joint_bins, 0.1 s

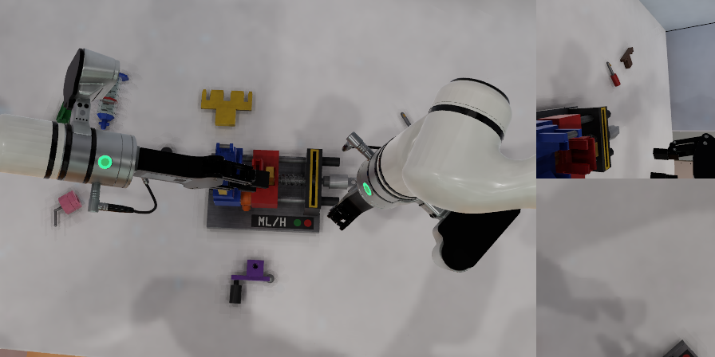R joints 67 86 -141 -83 -103 -71 18, 337 -79 120, 6 15 -99, -74 67 5, 26. L joints -37 -94 116 48 54 72 199, 346 36 171, -1 -90 -43, -7 -43 90, 26. Camera 158 9 917, 25 1 -97, 4 -100 0

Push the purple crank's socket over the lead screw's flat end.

132 141 132 125 115 115 173 128 128 128 128 128 128 128 129 105
